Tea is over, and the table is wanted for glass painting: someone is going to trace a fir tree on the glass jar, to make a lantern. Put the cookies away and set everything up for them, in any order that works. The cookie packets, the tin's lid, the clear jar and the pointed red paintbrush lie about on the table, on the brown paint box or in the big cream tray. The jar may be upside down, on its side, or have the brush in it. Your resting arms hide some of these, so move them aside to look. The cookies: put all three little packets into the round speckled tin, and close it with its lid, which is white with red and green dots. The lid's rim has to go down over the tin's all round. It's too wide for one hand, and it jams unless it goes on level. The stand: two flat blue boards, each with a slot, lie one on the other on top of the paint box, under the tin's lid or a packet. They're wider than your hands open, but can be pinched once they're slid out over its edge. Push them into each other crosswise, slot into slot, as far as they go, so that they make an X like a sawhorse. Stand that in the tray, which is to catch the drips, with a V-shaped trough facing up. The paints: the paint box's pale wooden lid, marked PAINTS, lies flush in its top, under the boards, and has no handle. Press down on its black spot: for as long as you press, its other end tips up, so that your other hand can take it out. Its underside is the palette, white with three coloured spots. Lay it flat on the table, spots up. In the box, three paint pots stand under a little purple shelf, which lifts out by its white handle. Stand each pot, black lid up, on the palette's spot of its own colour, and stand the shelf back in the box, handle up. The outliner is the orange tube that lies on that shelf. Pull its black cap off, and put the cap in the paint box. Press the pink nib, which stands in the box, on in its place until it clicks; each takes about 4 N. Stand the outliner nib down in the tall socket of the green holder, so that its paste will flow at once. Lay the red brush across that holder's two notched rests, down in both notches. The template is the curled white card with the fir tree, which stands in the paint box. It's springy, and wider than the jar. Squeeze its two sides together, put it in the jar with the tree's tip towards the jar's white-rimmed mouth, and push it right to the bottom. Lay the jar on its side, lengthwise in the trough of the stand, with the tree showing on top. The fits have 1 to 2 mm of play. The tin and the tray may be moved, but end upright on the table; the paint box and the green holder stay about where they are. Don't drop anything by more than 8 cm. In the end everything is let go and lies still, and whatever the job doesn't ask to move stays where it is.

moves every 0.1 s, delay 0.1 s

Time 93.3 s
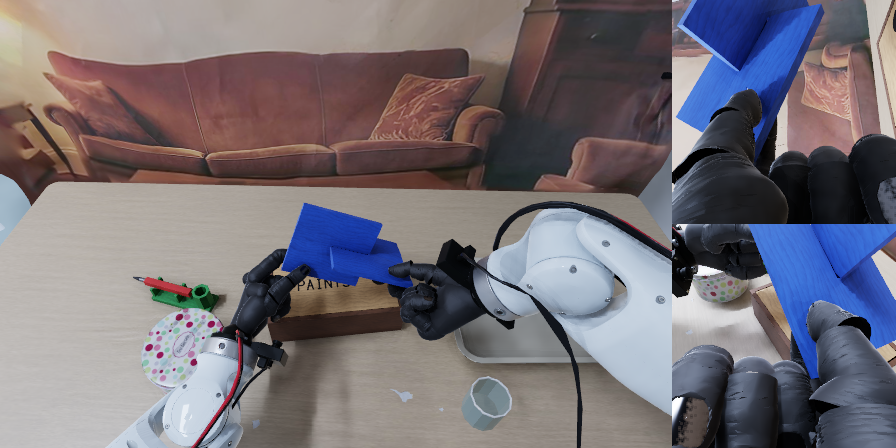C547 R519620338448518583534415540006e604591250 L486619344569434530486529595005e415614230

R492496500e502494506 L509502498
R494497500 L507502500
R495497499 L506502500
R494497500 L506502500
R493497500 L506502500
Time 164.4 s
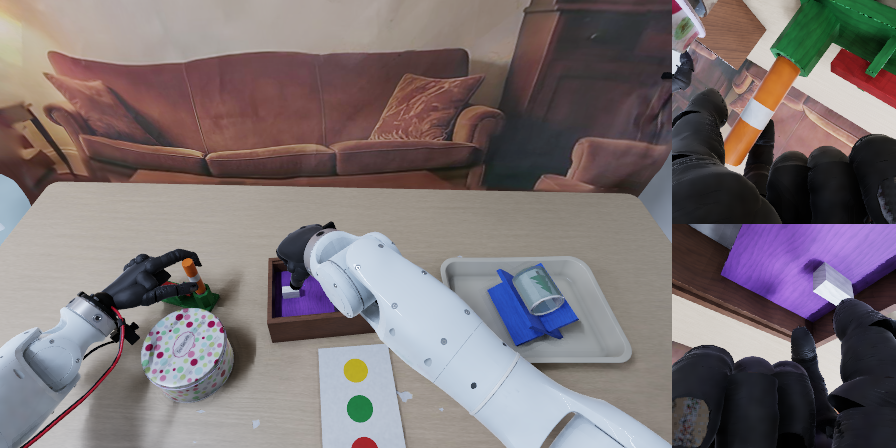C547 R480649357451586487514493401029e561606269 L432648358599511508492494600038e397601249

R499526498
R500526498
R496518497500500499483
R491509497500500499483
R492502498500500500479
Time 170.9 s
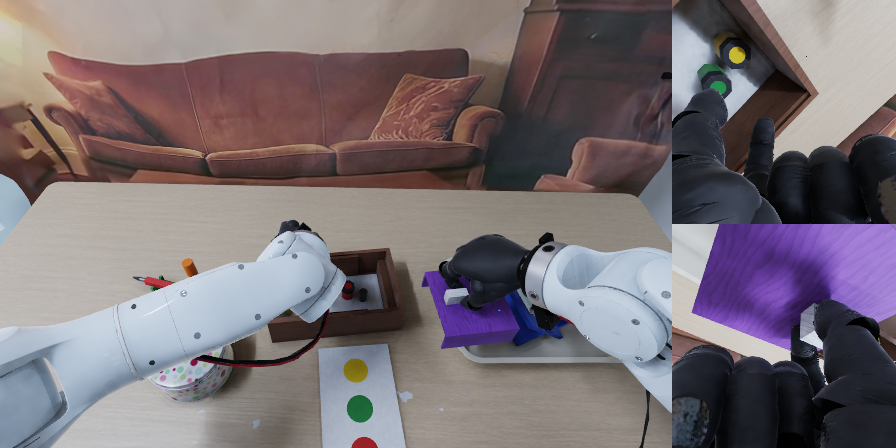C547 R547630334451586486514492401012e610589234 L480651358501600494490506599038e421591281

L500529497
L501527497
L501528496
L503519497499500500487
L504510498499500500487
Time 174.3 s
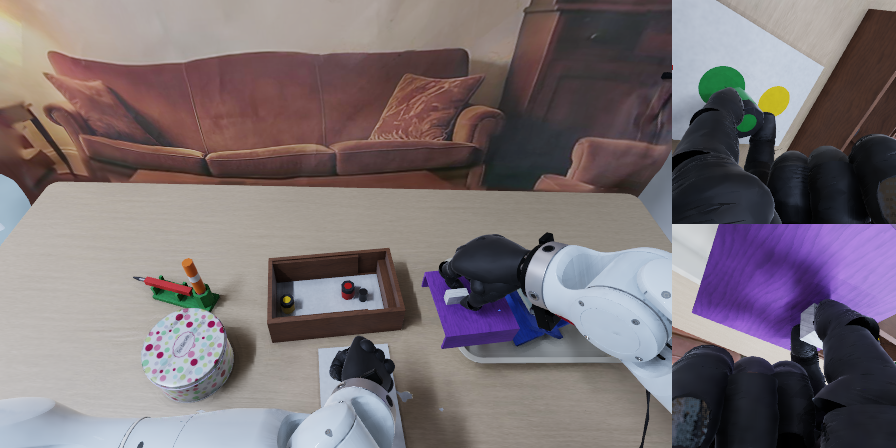C547 R547630334451586486514492401012e610589234 L507660307498600492528508596022e421602270

L500523498
L498512499500501500522
L497503498500501501522
L498499499500500500516
hold
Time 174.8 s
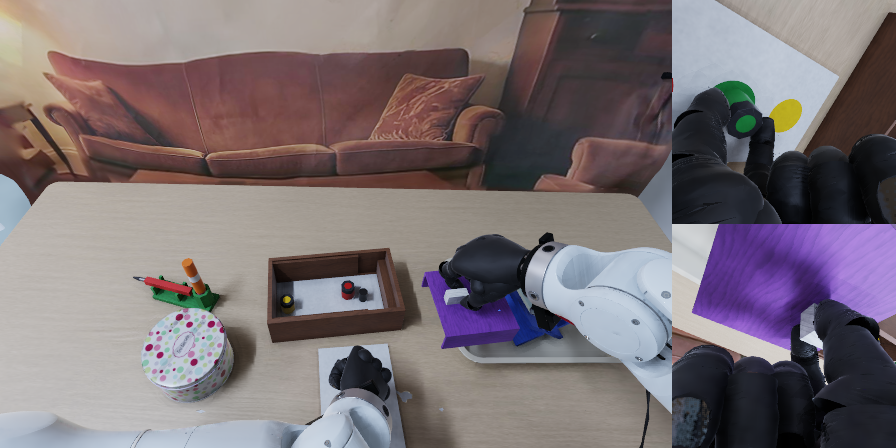C547 R547630334451586486514492401012e610589234 L506665307497600492528508596036e421604268

hold
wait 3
L501482501
L502465502
L502451517
L500448529
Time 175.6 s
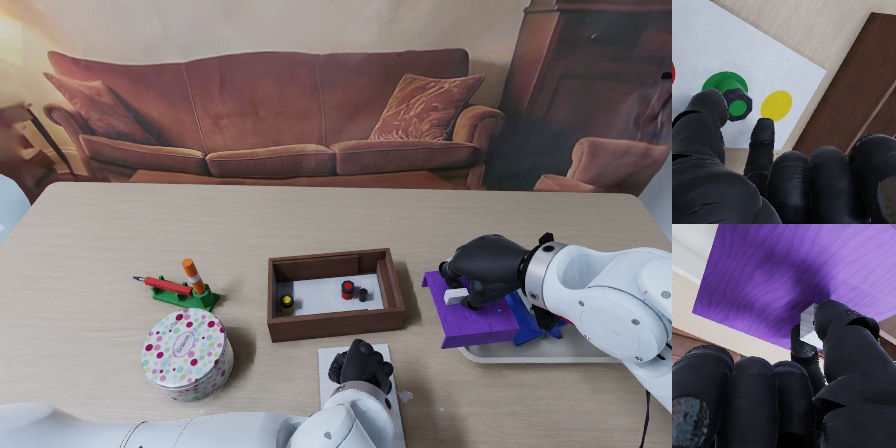C547 R547630334451586486514492401012e610589234 L506657307497600491528509595037e421602270

L497460548
L496475559
L493489566
L493495568
L493500567501498500500
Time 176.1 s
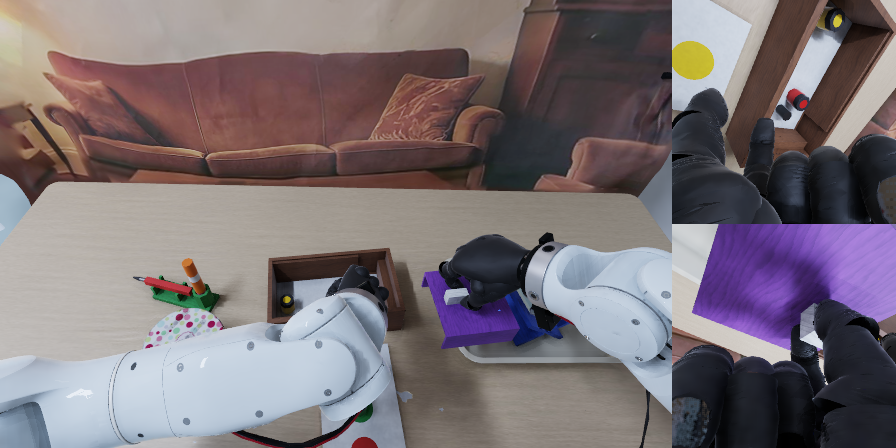C547 R547630334451586486514492401012e610589234 L505643331498600492529508595037e422595278

L492502567
L492512563
L492521561500497501500
L494517535
L496506513
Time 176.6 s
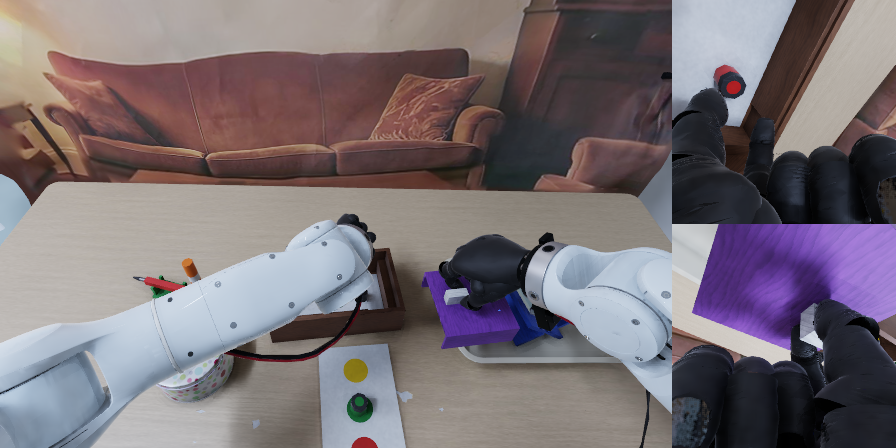C547 R547630334451586486514492401012e610589234 L503649361498600493527508596037e430592283

L500500501
hold
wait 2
L500509501
L500520501
L499528499
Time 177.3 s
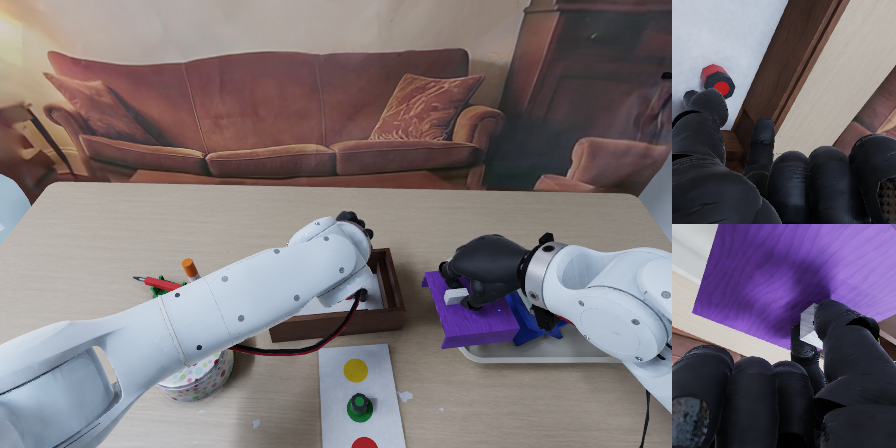C547 R547630334451586486514492401012e610589234 L503652363498600493527507596037e432592283

L498530498
L499528499
L499529499
L501520498500500500487
L502512496500500500487
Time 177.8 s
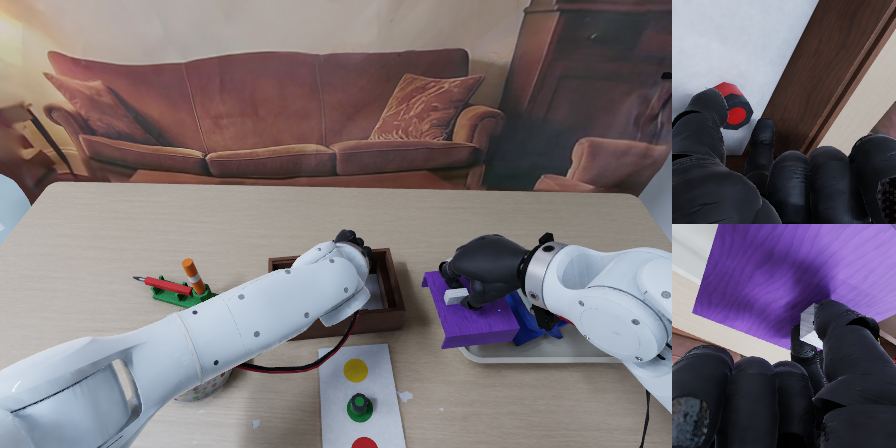C547 R547630334451586486514492401012e610589234 L503663363498600493527507596036e435595281

L502504498500500500468
L502503498499500501476
L500502499499500501480
L500502499500500500481
L499502499500500500481
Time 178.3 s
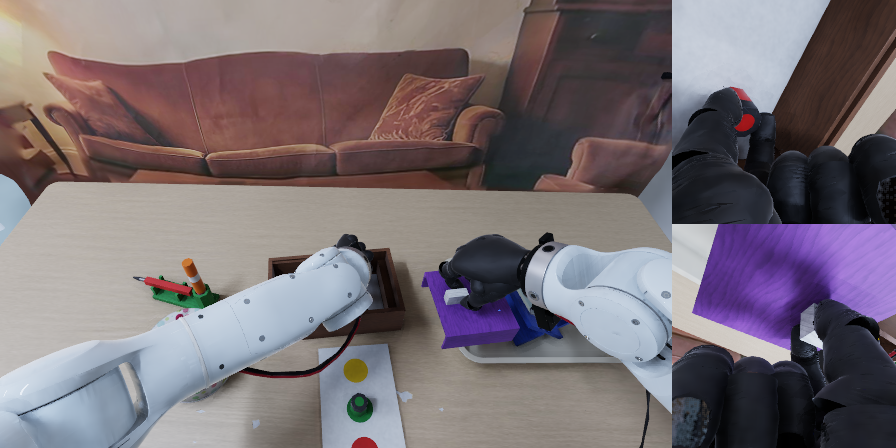C547 R547630334451586486514492401012e610589234 L503665363498600493527507596024e436595281

L499488499
L499475499
L501465501
L501463502
L501464501
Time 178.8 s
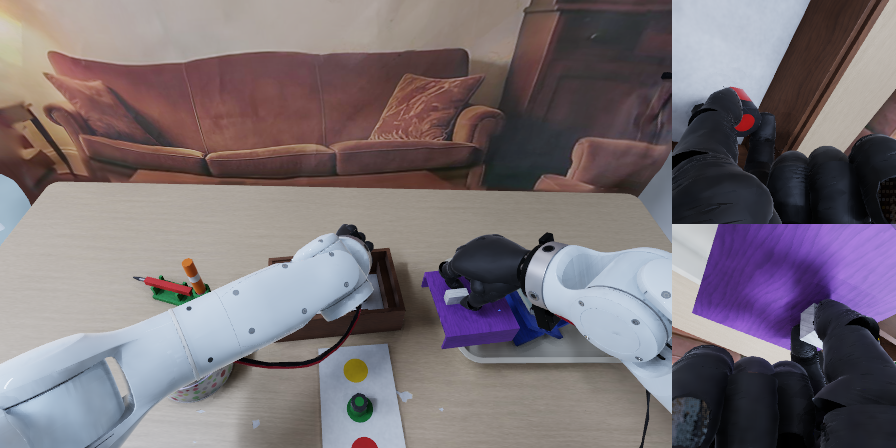C547 R547630334451586486514492401012e610589234 L503656362498600492526508596024e434594282

L501464502
L501477501
L501491502
hold
hold
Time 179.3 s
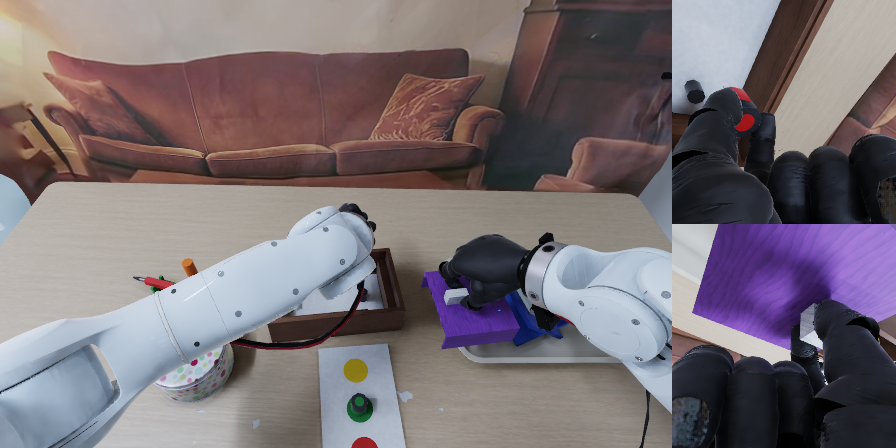C547 R547630334451586486514492401012e610588234 L503645363498600493527507596024e430591283

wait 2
L501489475500509500490
L503478450500517501490
L505483435500521500490
L508492431500522499490
L506500429499522500490
L507500428499523500490
